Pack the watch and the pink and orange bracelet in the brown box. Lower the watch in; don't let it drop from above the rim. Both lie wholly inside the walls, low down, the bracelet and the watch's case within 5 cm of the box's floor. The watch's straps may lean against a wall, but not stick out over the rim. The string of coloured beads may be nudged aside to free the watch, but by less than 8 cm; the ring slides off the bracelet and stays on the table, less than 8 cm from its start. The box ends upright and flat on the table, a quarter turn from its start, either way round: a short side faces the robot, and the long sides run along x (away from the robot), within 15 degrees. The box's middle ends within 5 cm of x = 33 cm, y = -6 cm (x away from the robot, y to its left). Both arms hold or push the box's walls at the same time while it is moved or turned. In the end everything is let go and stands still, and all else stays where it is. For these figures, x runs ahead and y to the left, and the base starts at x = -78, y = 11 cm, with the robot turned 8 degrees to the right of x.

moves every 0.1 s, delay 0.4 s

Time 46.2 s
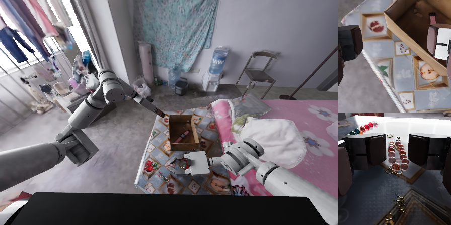C545 R504720328404529502502501600025e589613306 L481646400536583542571504430102e393608316 E500545

hold
hold
hold
R500496500
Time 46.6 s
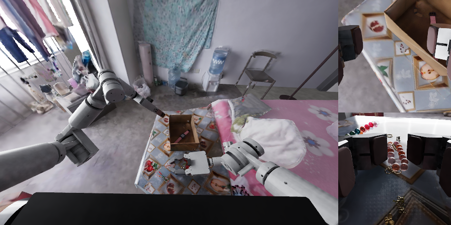C545 R504720328404529502502501600026e589613306 L481646400536583542571504430102e393608316 E500545

R500493500
R500486500
R500478500
R500486501
R500497502
hold
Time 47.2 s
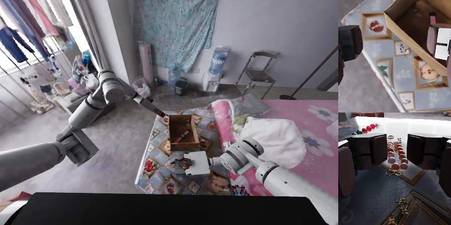C545 R504719327404529502502501600026e588611307 L481646400536583542571504430102e393608316 E500545

hold
hold
R503496501499501500500e499499500
R511487505498502502500e497499500
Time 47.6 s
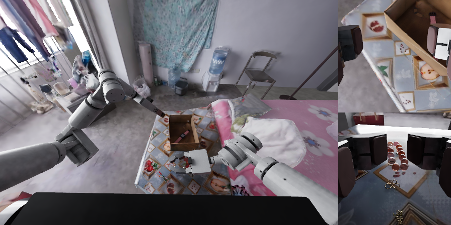C545 R504714327404529502502501600026e585607309 L481646400536583542571504430102e393608316 E500545

R521476510498503503500e496500498
R530467515499504503500e493498498
R534458519500504503500e491497498
R534452519502503503500e491498497
R530450518505502503500e491499497
R524453513506500503500e492500497
